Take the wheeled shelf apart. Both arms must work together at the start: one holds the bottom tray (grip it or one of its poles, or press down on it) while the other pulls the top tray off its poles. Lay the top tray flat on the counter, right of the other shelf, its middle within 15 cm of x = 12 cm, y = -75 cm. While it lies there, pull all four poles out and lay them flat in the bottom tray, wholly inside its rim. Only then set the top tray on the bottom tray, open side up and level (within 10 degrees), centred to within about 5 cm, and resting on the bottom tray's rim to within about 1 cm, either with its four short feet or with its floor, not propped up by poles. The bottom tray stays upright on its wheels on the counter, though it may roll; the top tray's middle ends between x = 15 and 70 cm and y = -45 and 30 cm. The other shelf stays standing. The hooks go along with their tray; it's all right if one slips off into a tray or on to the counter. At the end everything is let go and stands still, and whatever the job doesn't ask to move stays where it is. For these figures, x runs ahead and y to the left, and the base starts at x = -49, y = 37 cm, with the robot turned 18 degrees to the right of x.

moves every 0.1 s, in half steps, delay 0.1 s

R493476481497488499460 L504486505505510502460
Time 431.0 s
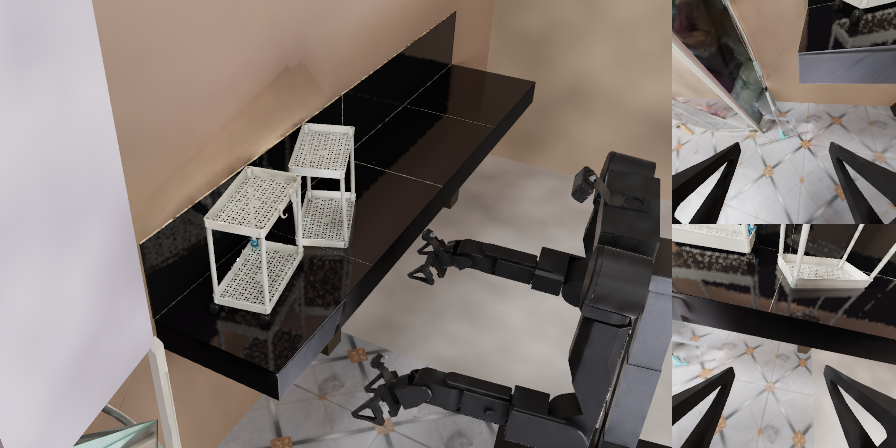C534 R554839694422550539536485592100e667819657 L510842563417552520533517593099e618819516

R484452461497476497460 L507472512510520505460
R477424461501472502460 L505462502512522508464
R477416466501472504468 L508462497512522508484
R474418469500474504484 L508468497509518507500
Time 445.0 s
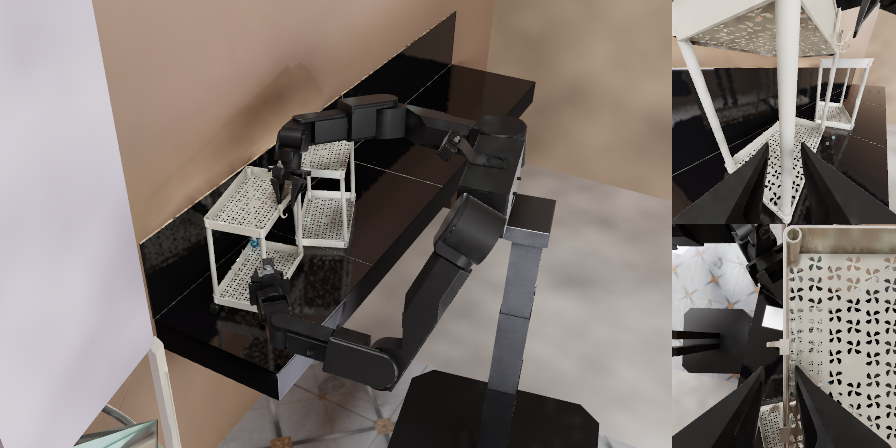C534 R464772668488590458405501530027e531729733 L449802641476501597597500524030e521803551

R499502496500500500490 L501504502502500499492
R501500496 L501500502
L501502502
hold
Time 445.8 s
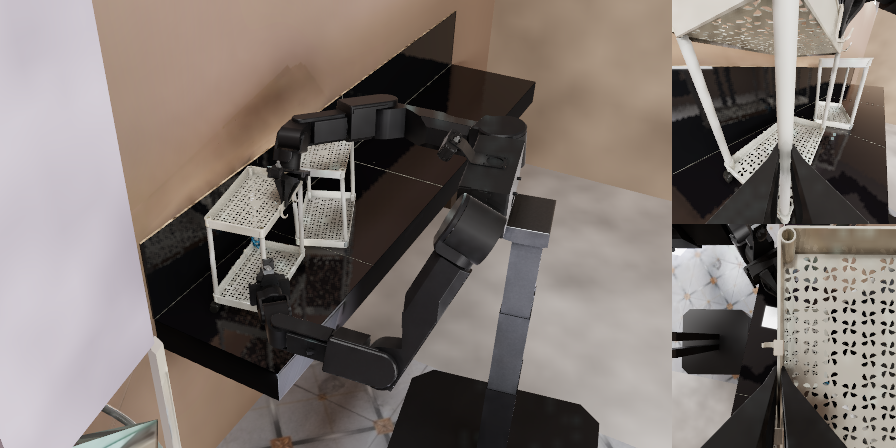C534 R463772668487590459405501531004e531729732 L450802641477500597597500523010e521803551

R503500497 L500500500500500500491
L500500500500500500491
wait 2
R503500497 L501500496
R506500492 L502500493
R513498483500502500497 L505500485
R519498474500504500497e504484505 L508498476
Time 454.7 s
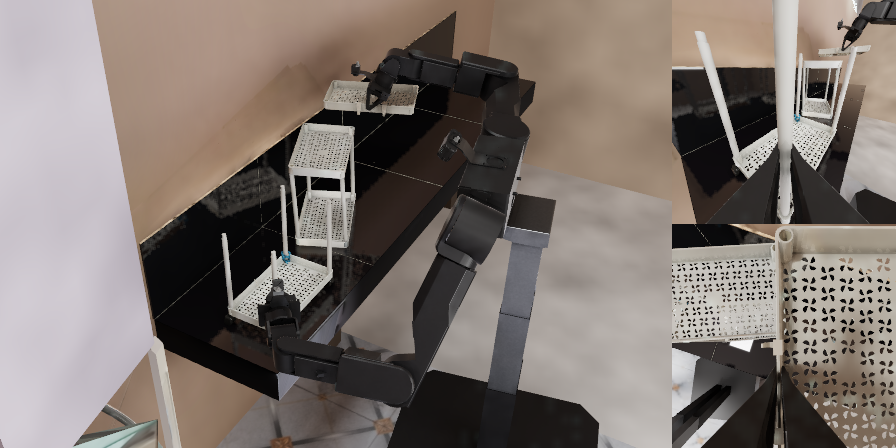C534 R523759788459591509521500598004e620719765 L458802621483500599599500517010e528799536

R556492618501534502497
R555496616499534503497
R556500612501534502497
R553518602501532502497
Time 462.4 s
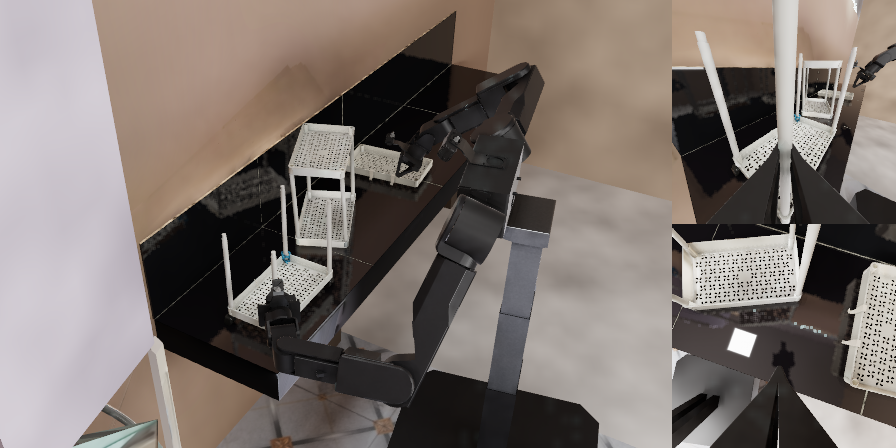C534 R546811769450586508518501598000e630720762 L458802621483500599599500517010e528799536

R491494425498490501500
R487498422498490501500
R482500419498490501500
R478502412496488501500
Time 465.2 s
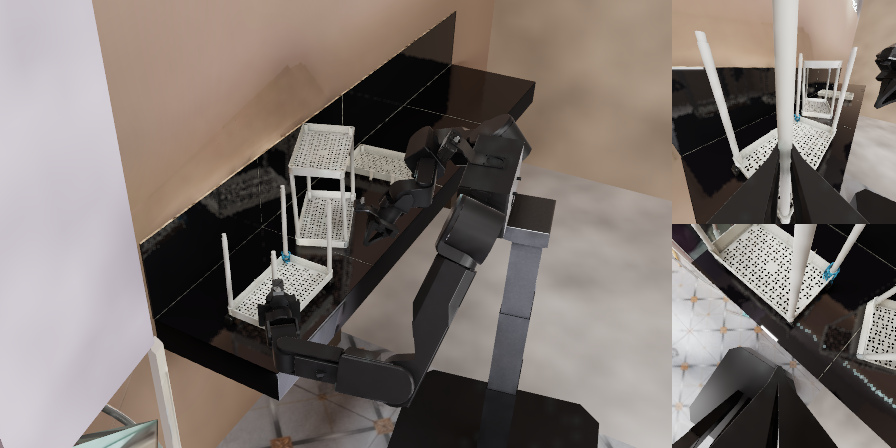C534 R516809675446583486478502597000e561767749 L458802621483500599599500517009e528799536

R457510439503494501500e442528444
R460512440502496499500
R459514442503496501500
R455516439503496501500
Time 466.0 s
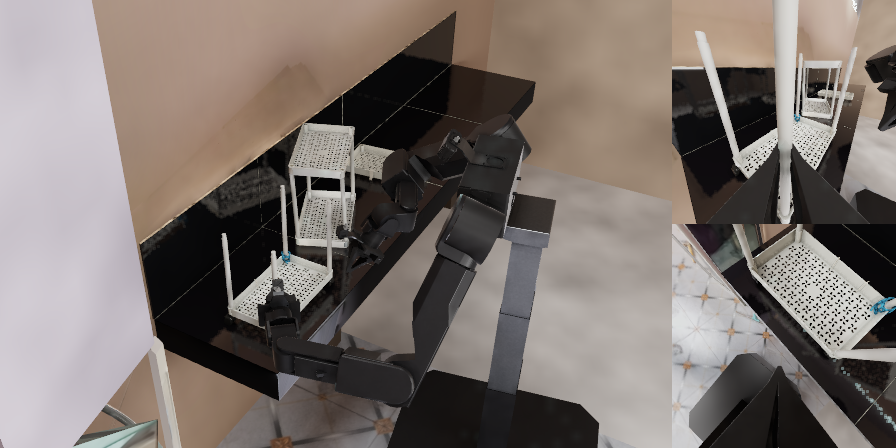C534 R503813650446582481468501595000e541774729 L458802621483500599599500517009e528799536

R420520477502506499500
R415524487502508499500
R413526492504510499500e486516465
R420528494503510497500
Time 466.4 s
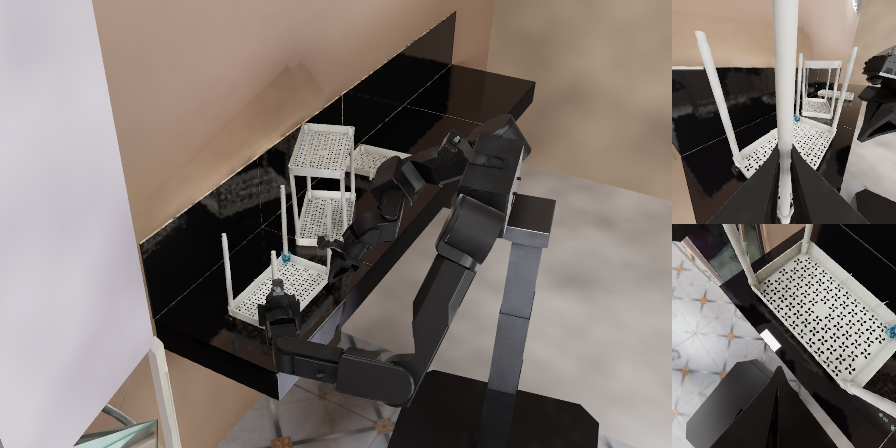C534 R488817644445582481468500595000e537776722 L458802621483500599599500517009e528799536

R421530492501510497500
R425536492501510496500
R426534494501510496500
R426534494502510495500
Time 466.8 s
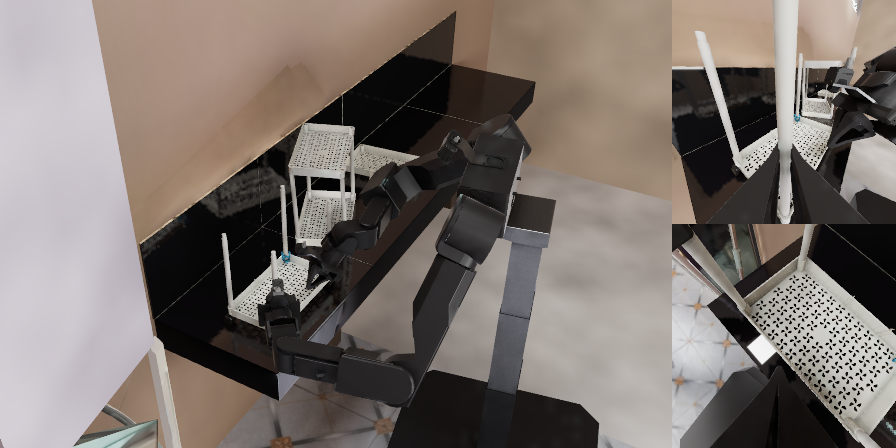C534 R475821640445582483470500595000e533777715 L458802621483500599599500517009e528799536

R426534494502510495500
R426536494501510496500
R428540495501510496500
R449552499503510497500
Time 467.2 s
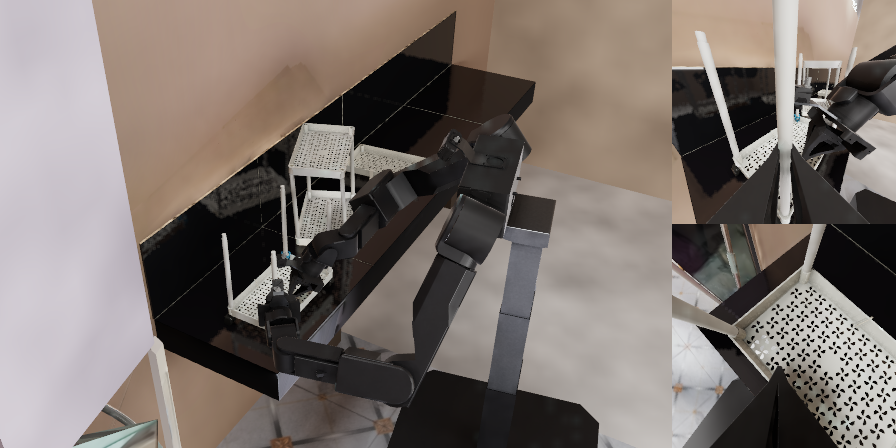C534 R463827636446583484472500596000e530778707 L458802621483500599599500517009e528799536

R468560499503508497500
R490552501501504496500e508526476
R502544506500506494500e512526485
R501530508499506496500
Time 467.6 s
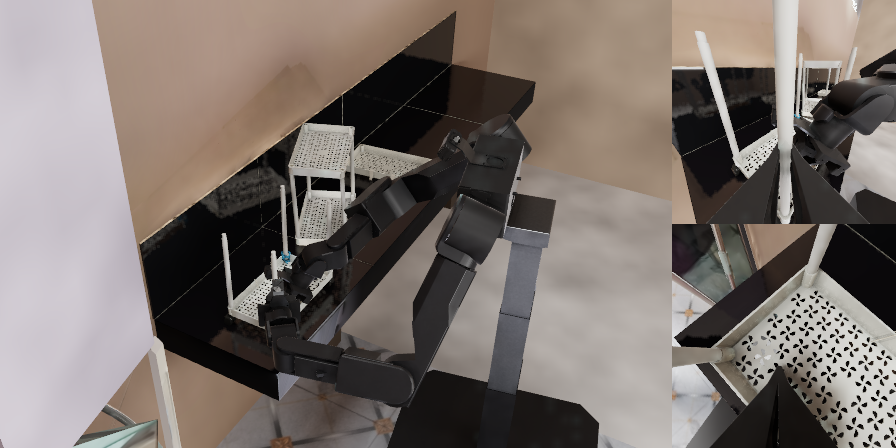C534 R459834636446583486474500596000e529780702 L458802621483500599599500517009e528799536

R496520506
R506530506502504493500
R518542510503504490500
R525548510502504489500
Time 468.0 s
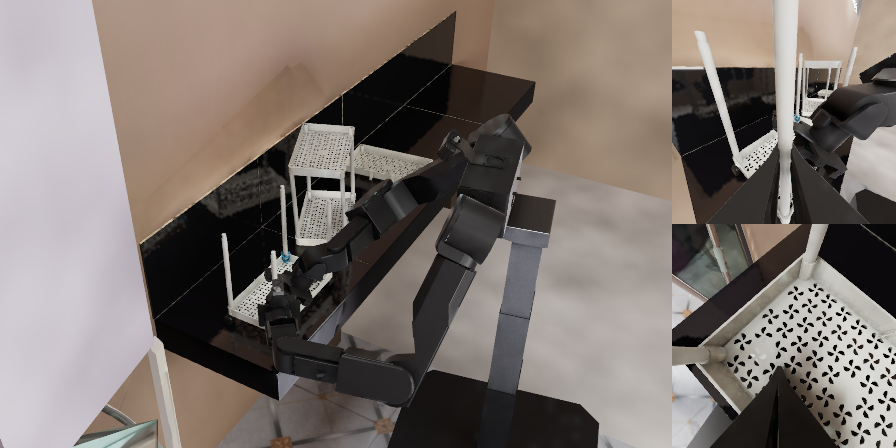C534 R458835636446583486474499597000e530781701 L458802621483500599599500517010e528799536

R532560514504504486500
R536564517504504486500
R540570518505504483500
R543572515504504482500
R544574516504504482500
R543572515504504482500 L500494500
R543572515504504482500 L498490501
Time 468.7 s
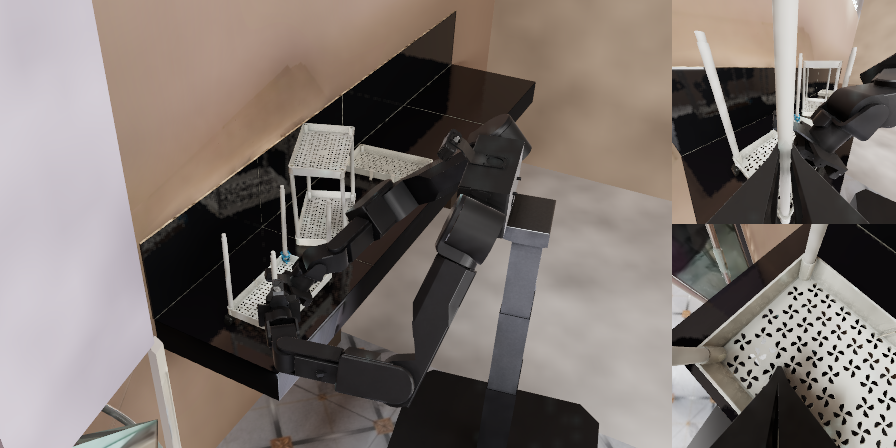C534 R458835636445582486474499597000e530781701 L458802621483500599599500517010e528799536

R543572515504504482500 L498480501503500503492
R544572516505504483500 L498470501504500505492
R543572515505504483500 L498462501506500506492
R543572515504504482500 L496454501507500508492
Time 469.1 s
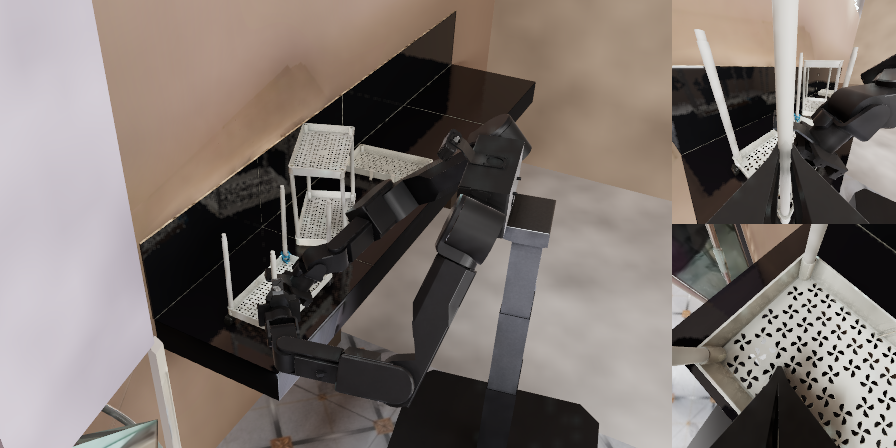C534 R459835636445582487475499597000e530782701 L458802622483501599599499517010e528799536

R543574515504502482500 L496448501508500510492
R541572515504504482500 L496440501510500511492
R542572517504504482500 L496434501511500513492
R542572517504504482500 L494430502511502513492
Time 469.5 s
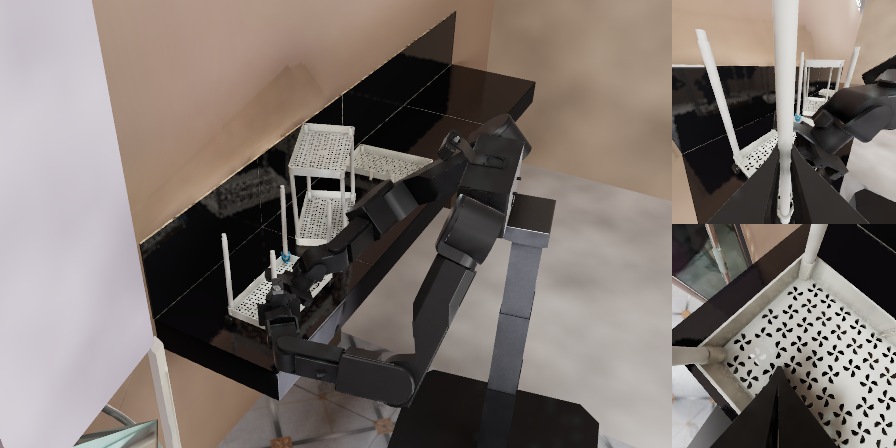C534 R459835636445582487475499597000e530782701 L458802622482501598598499518010e528799536

R541572515504504482500 L496428501513502514492
R542574517504504482500 L494422502513502514492
R542574517504504482500 L492418503514502516492
R542574517504504482500 L492412503515502518492
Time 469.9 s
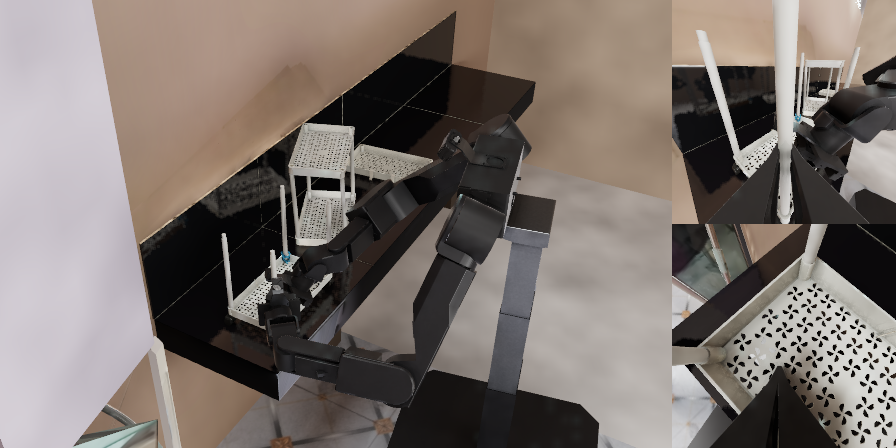C534 R459835636445582487475499597000e530782701 L458802621482501598598499518010e528799536

R542574517504504482500 L492414503515502518492
R542574517504504482500 L492414503515502518492
R542574517504502482500 L492432503509500514492
R542574517504504482500 L497484497
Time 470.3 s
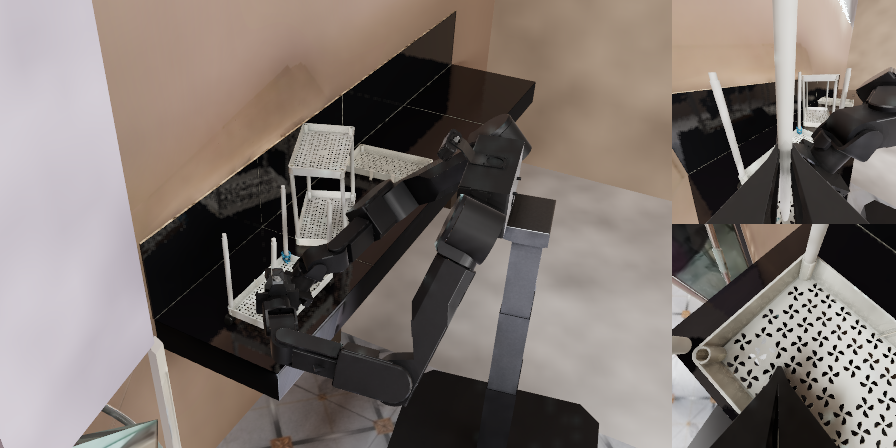C534 R459835636445583486474499597000e530782701 L457790623484492598598506517010e527798536

R541572520504504482500 L501500496
R540572518504504482500 L501500496
R541574520504504482500 L501500496
R541572520504504482500
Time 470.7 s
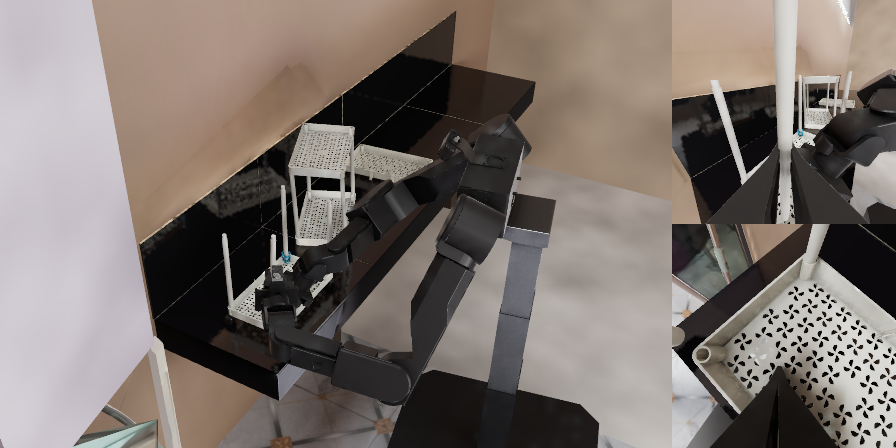C534 R459835636445583486474499597000e530782701 L457790622483493598598506517010e526798536

R541572520504506482500
R541572520505506483500
R540572518504504482500
R540574518504504482500
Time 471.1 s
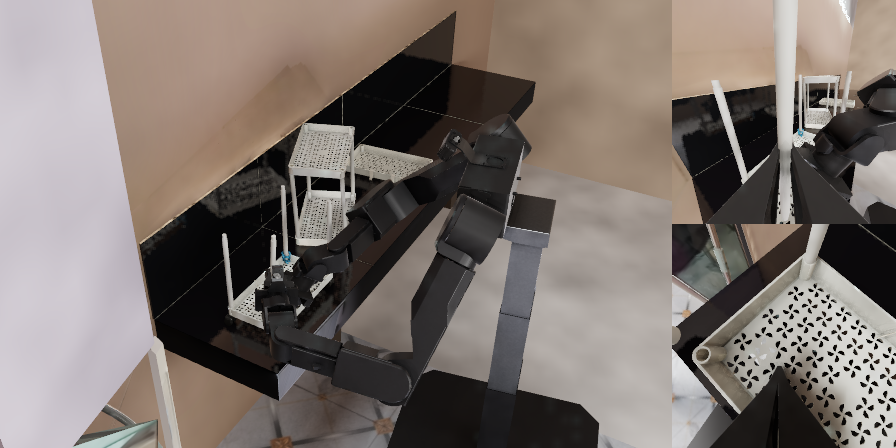C534 R459835636445583486474499597000e530782701 L457790622483493598598506517010e526797536

R541572520505504483500
R525550517502504487500
R510530516501502491500
R498508513501502496500
R484486514500504500500
R488458515 L501500502491502503492
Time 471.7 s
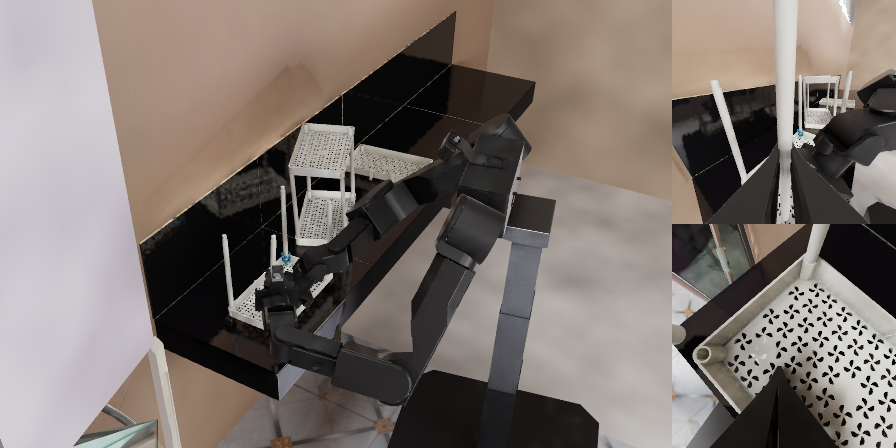C534 R459835635446583485473500596000e530781701 L457790622483493598598506517010e526797535

R497434516499504503500 L503502503480504505492
R494436508498500505500 L502496506485504505492
R518452515496498512540 L505494513480506509492
R542468528495502517540 L506496517470508511492
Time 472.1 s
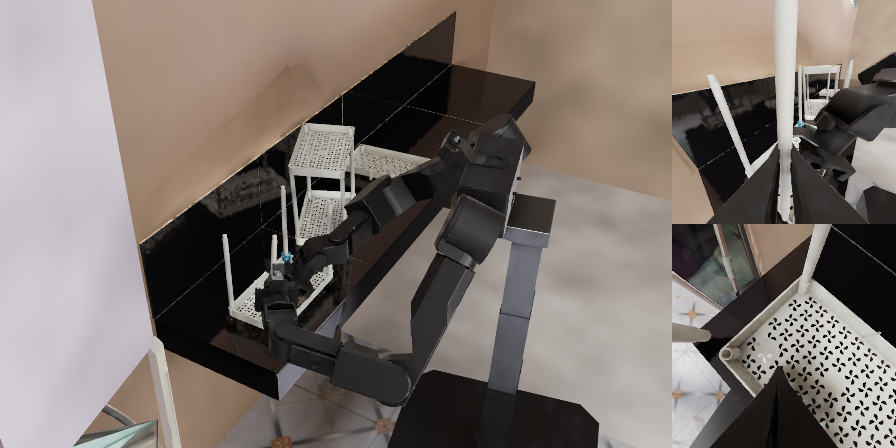C534 R459825635444581485474500597008e530779705 L457792622484505599598510516010e525794533

R565472528493498517540 L508496518462510513492
R581488518493496515520 L507494519465510514492
R582488511491496516507e560546545 L508500529465510514492
R579484513491496518500e561544542 L507506532465510514492
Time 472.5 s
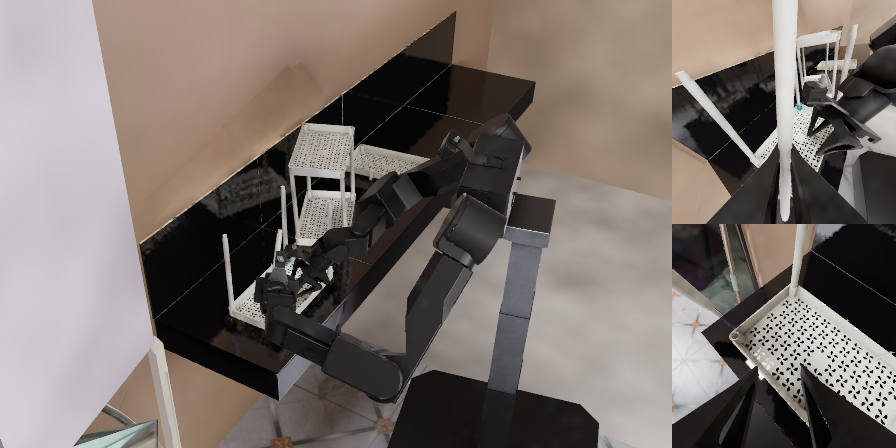C534 R471819639432571482473499596048e537783713 L458793624487531594598520507010e519789531

R577486515491498516500 L505508539465510516492
R572482519493498517500 L501514540465510516492
R574482519493496517500 L504522547465510516492
R578486517493496515500 L502526554465510516492
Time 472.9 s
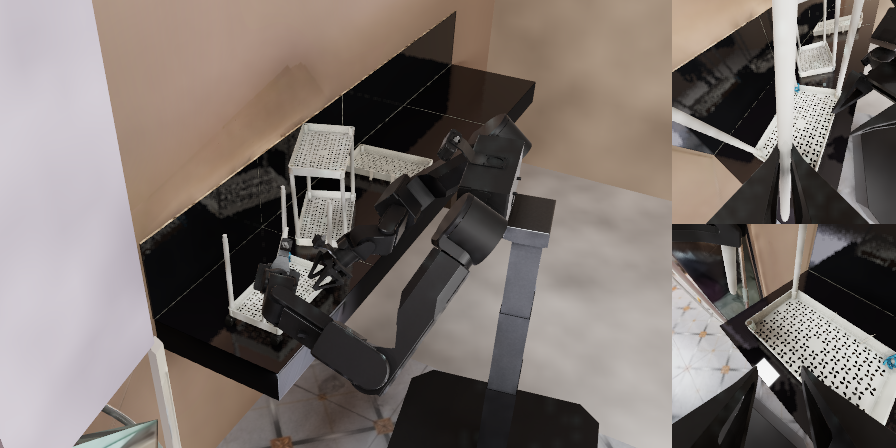C534 R484814641423559477472500596048e547789720 L457797628486553584595531496010e512785535

R577488522493498515500 L506528566467510516492
R574486523491496518500 L507530569467510516492
R568488536492496520500e585524549 L507532569469510513492
R563490552493498522500e598518557 L505536570467510514492
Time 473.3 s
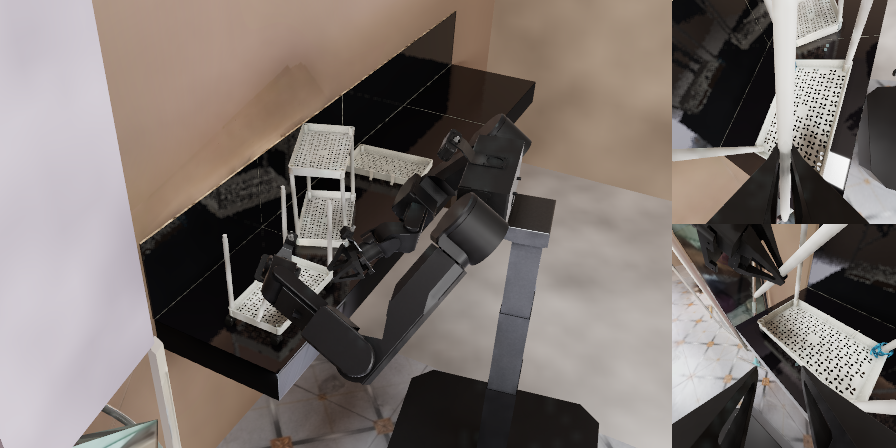C534 R495809644416546473469501595048e556792726 L457804635483569570592537486010e506783541

R546494571490500520500 L505540568467510514492
R530492579491500522500 L503546564466508512492
R514494588493504522500 L504548554464506513492
R511500587495502521500 L505544551464506513492
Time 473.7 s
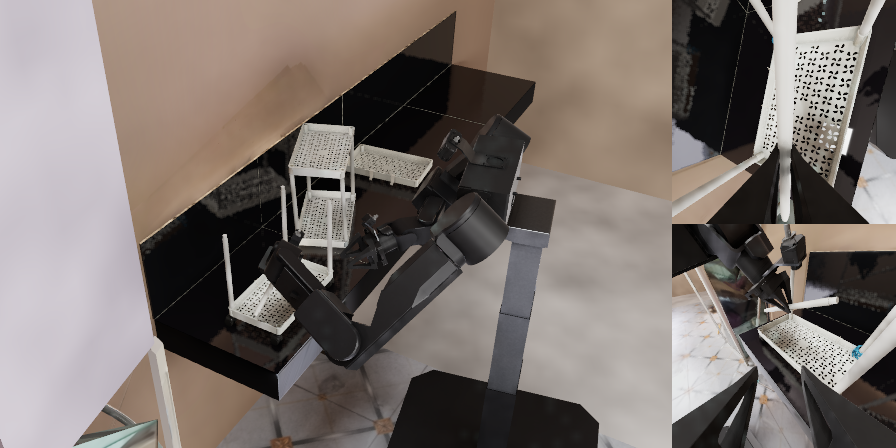C534 R502805654409527467466502594048e573792737 L457812644478583552587540472010e500783553

R506506559500504511500 L507524538479506507492
R500512561501506508500 L506520534483504506492
R501504551496500512500 L500524523478502510492
R501518568501504508500 L505526532477504508492
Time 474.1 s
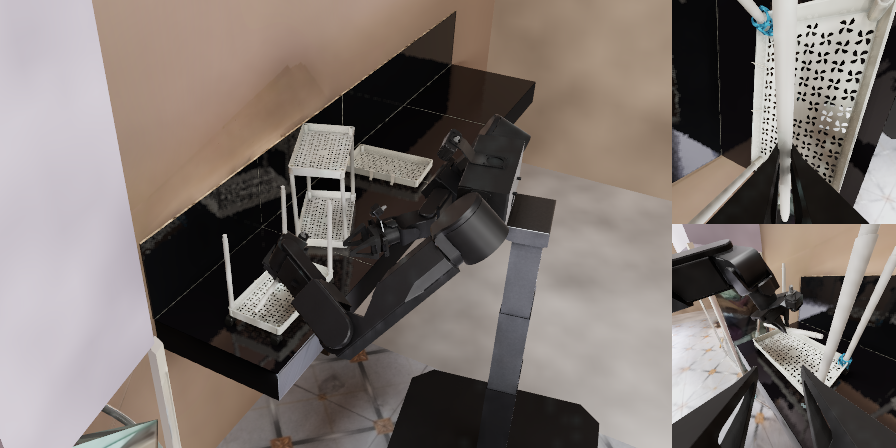C534 R505801663408510463463503593048e584788745 L458819649473590535584540463010e497783562

R495524559505508502500e539486520 L508516529487504505492
R496522544503506501500e531494510 L502510525489504504492
R498516537501504504500 L498510518487502507492
R497518546503506503500 L501512521487504507492
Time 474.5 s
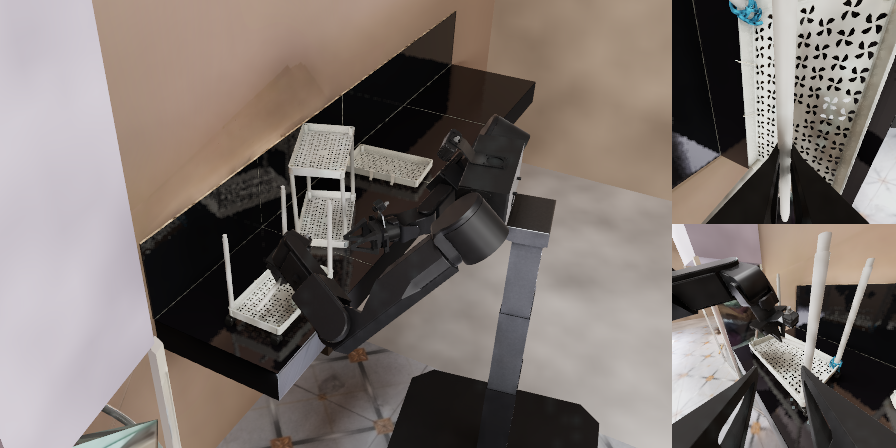C534 R505801668407505463464502593048e589786748 L459822651471592528583538459010e496784566

R497520546503506501500 L506510523491504503492
R499522539 L503508520491502503492
R499520539504504501500 L501504521491502505492
R499518539503504503500 L502506523491504505492
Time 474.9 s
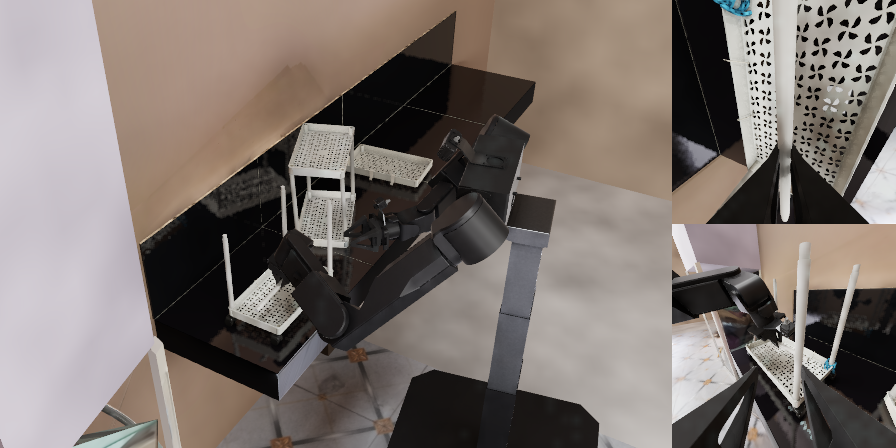C534 R505801672407501463463502593048e591784750 L459825652470593522582537457010e495784569

R497522539502506499500 L501506521491504505492e485484524
R497522533503506497500 L500502517495504504492e487484517
R498518524505506496500 L498496513
R499518522505504496500 L497496510
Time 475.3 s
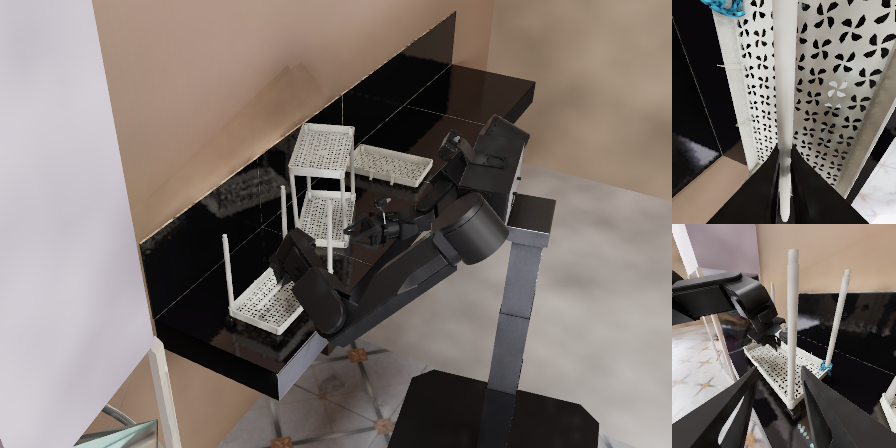C534 R504801675407499464464501593048e593783751 L459826653468593519581537455010e494782571

R498516520 L497496510
R499518522503504497500 L499496509
R497516522503504497500 L499496509
R500514517503504497500 L503500509
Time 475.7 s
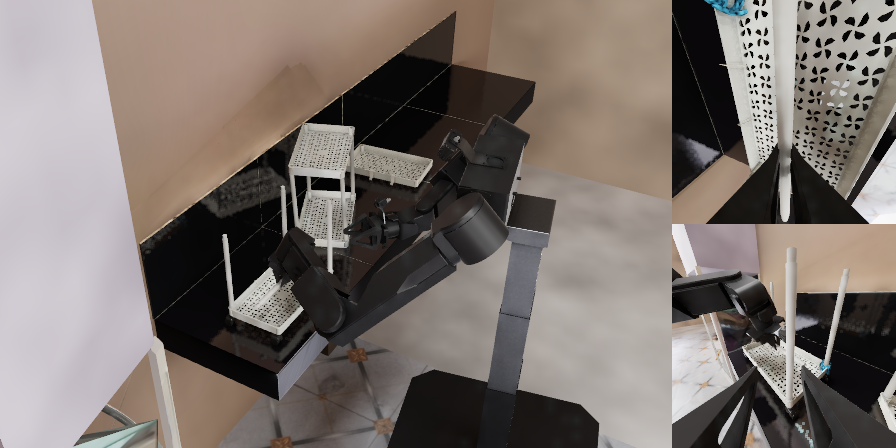C534 R504802676406500465465501594048e593782752 L459825654467593519581537454010e494782572

R499508509 L503500508
R501504502
hold
hold
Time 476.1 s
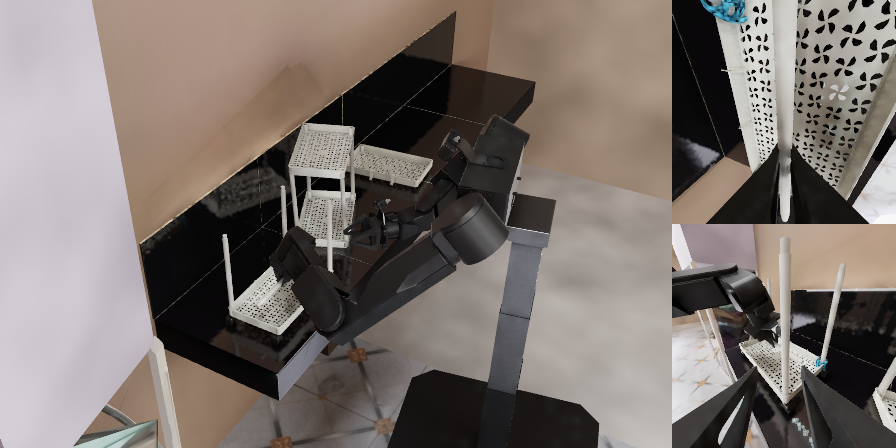C534 R504803677406501465465500594048e594782752 L459825654468593519580537454010e494782573

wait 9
L499518496
L497536492
L501550491
L505554490
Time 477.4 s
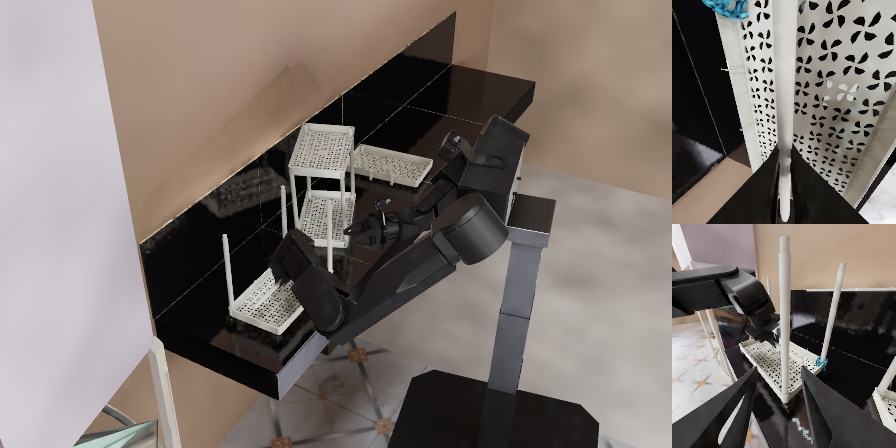C534 R504803677406501465465500594048e594782752 L457828655465592520579540454010e494782573

L511540490496498495492
L513522493
L508508499
L509508501
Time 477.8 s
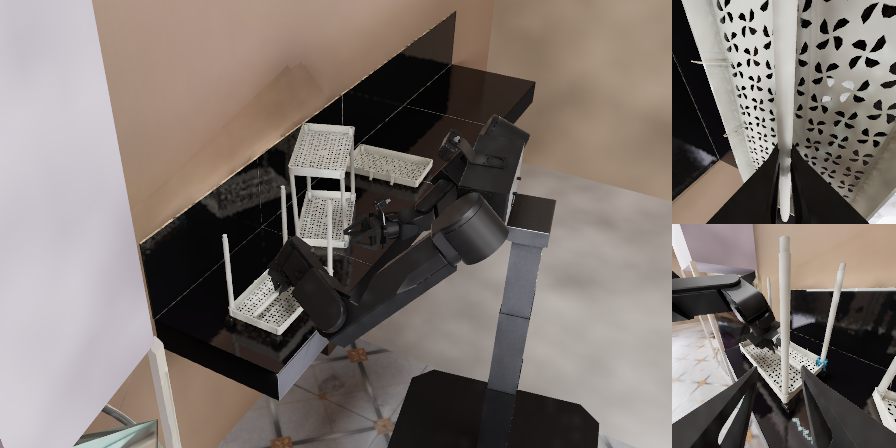C534 R504803677406501465465500594048e594782752 L457833654466592518580539454010e495783573

L508508499501500497514
L508508499501500497510
L506506498499500498508
hold
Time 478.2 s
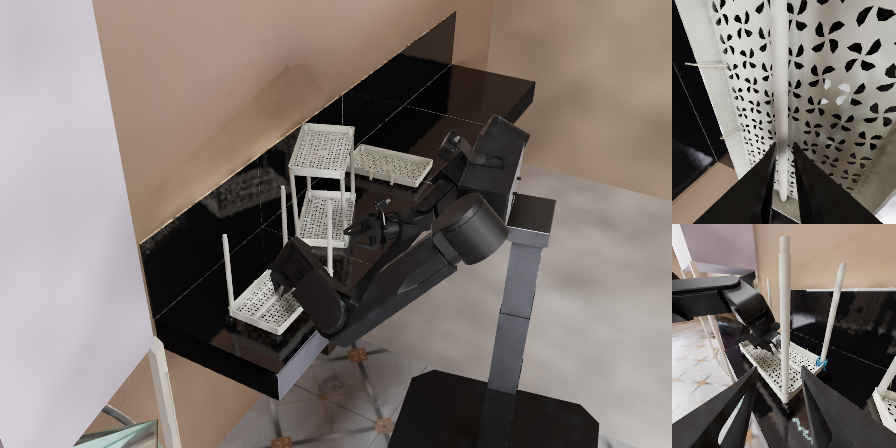C534 R504803677406501465465500594048e594782752 L458834654467593518580538454018e495784573

hold
hold
hold
hold
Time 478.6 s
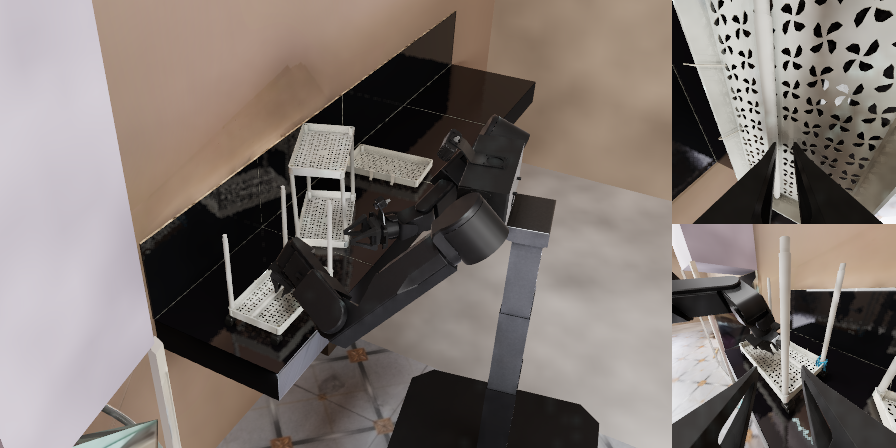C534 R504803677406501465465500594048e594782752 L458834654467593518580538454018e495784573

L500472500
L498448501
L499446509511490496500
L502450516523480492500
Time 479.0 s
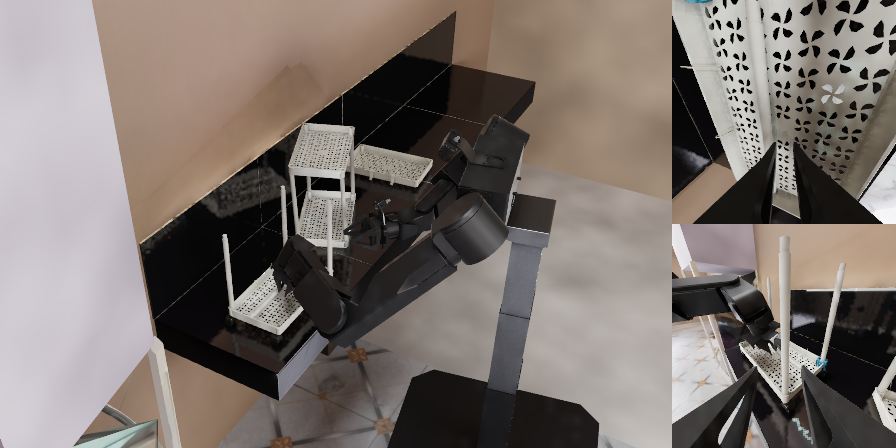C534 R504803677406501465465500594048e594782752 L461829654471594518583534456018e496784572

L509470514523476488500
L519490512522476484500
L522498514522474484500
L522492520524476485500e518520490
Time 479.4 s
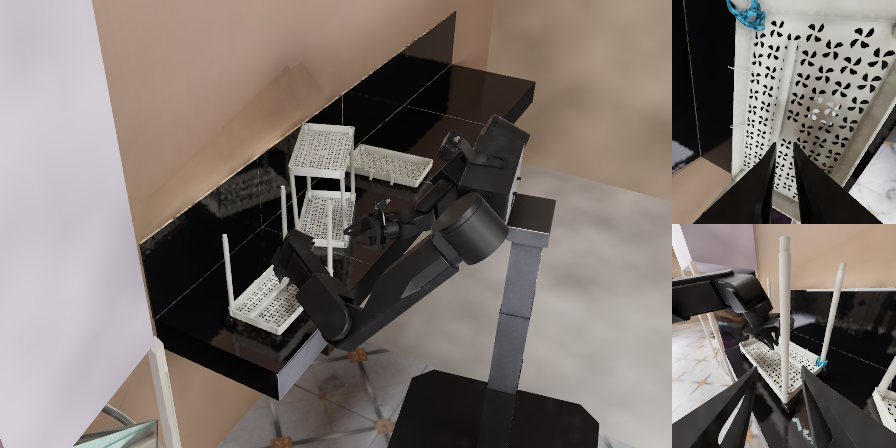C534 R504803677406501465465500594048e594782752 L462826656475593526592531475018e498787571

L524490519524476485500e517516488
L519492510521478486500
R479500495 L524504508519476483482
R457500487 L519506506521474482482
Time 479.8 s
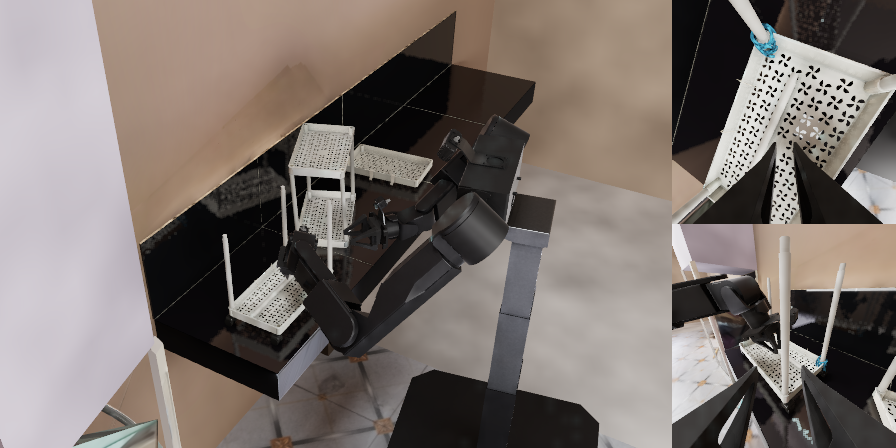C534 R504803677406501465465500594048e593782752 L467826660481591537597522496013e502792570

R440496481499498503488 L522502515524476483494
R429482468498496505488 L526502520524476485500
R435482472499498504493 L528508520524476485500e537532496
R442486474 L528510518522476484500e536530494
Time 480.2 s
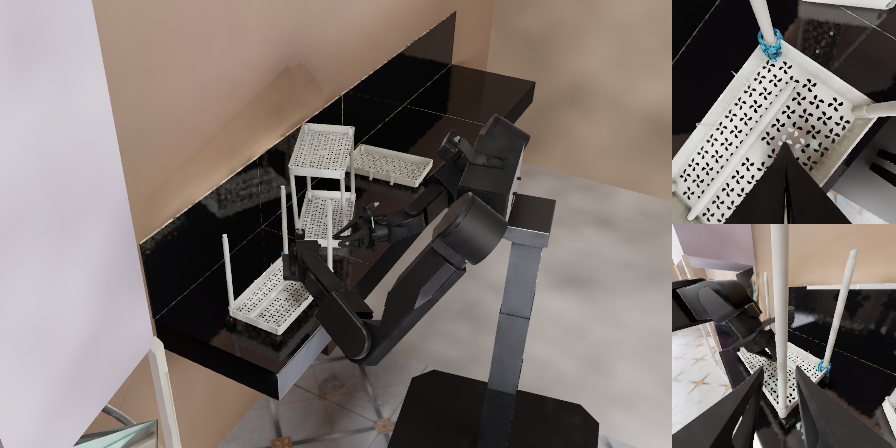C534 R495805675406502465465500594035e587785749 L471828662484587547598509517000e510799569

R464488481 L522524515514484491500
R479488488 L523534522509492495500
R490486491 L511530513
R490486491 L499524503
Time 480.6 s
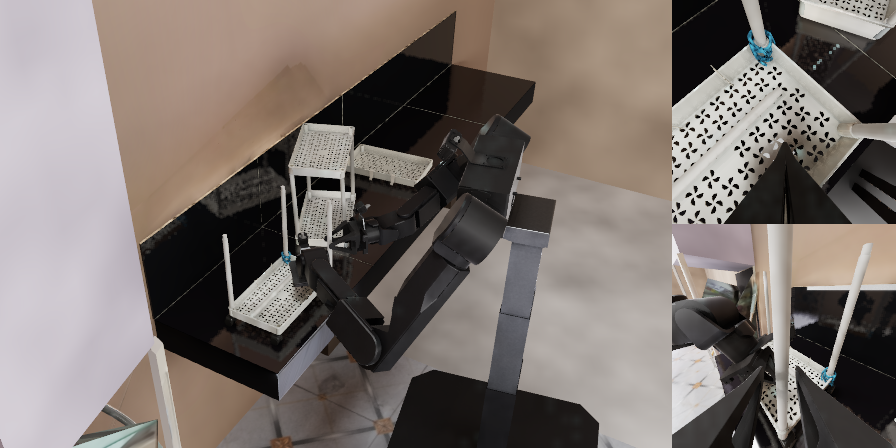C534 R491805673406502465465500594035e583786747 L476833666485583554596500527000e515804569

R490486491497498503487 L500532487495498498500
R490486491497498503487 L511546477492498494500
R491488493499498503470 L516554473489500493500
R495492493498498501479 L522568467484498491500
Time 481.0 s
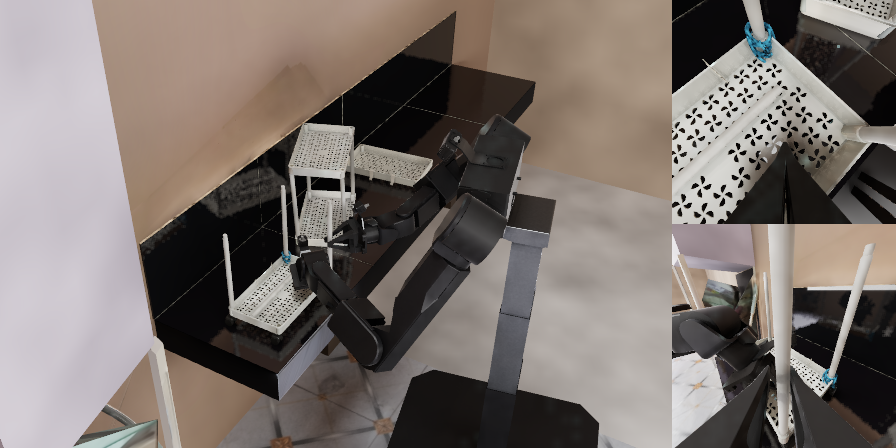C534 R490804673406501465465500594016e582786747 L476835667485583554596499528000e516805570

R500494494498498501491 L526574465483498489500
R500494494498498501491 L529582462481498488500
R502496493500498500491 L530584460481498488500
R500496494 L532588459480498486500
R501490496e503504497 L532588459480498486500
R499486498499498503491e504504499 L530588460480498486500
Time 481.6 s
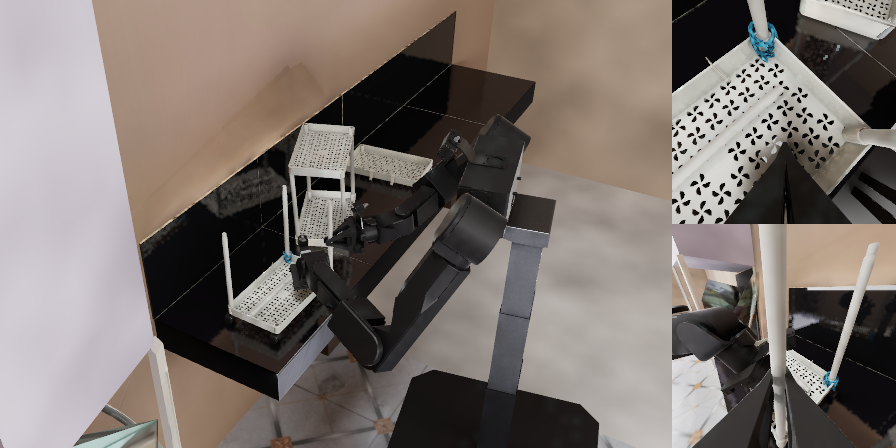C534 R489804673406502465465500594010e582786747 L476835667485582555596499528000e516805570

R497476499498498507491 L530588460480498486500
R497468499497498510491 L532588459480498486500
R497458499497498510491 L532588459480498486500
R496450501496500512491 L532588459480500486500
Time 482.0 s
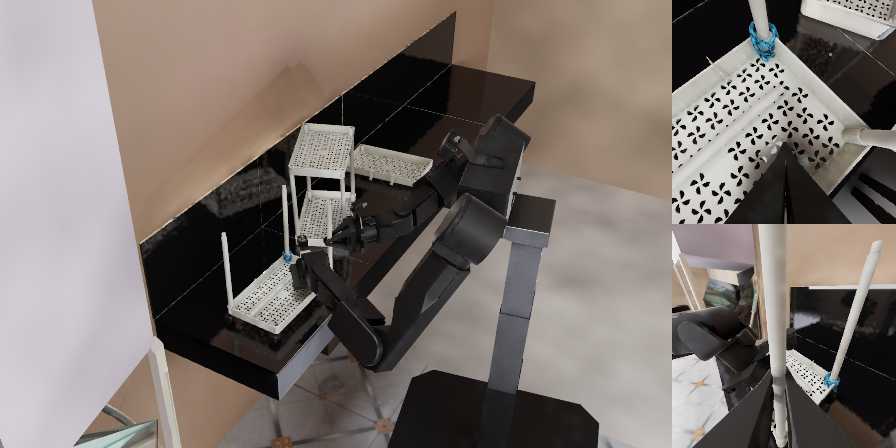C534 R489804673407503463463500593010e582786747 L476835667485582555596499528000e516805570

R496442499496500514491 L532588459480500486500
R496436499495498515491 L532588459480500486500
R495428498495498517491 L532588459480498486500
R496424499496498518491 L532586459480498486500
R495422498496498518491 L532588459480500486500
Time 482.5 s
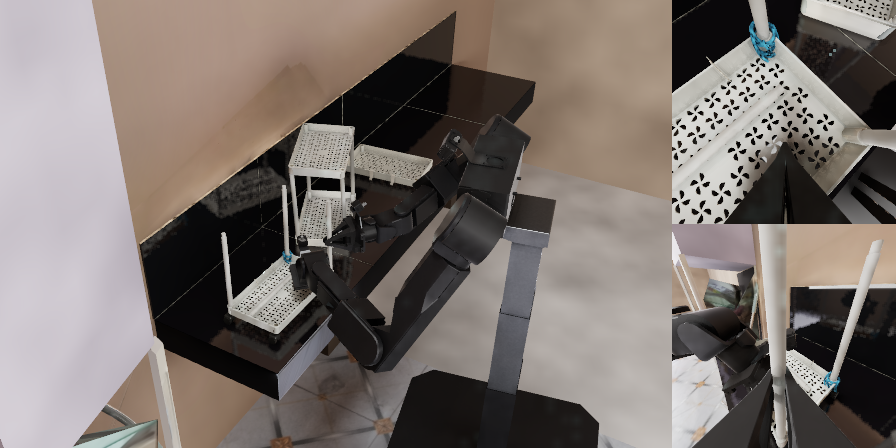C534 R489804673407503463463501593010e582786747 L476835667485582555596499528000e516805570

R495416498494498519491 L532588459480500486500
R495410498495498521491 L532588459480498486500
R495404498495498523491 L532588459480498486500
R494404496495498523491 L533588461480500486500
R496406495495498523491 L532588459478500486500
R496406495495496523491 L532588459478498486500
R496406495493496524491 L532588459480498486500
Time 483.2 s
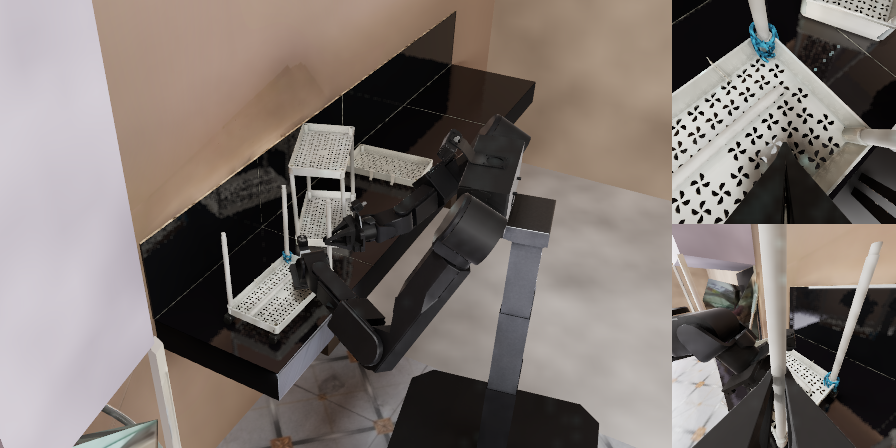C534 R489803673407503464464501593010e581785747 L475835666485582555596499528000e516805570

R495410498495498523491 L535586460480500486500
R502464499498500507491 L535588460480500486500
R508516499 L533586461480500486500
R506520500 L533586461480498486500
